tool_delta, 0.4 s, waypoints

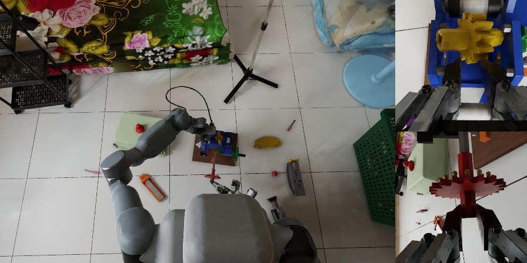R 80 1370 191, -62 52 59, 60 80 -8, 17. L 97 1344 420, 60 80 -6, -10 1 -99, 20. Camera 1515, 0 95 32, 100 0 0

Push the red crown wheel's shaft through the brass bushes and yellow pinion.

R500500500500500500486 L489506507499498499480
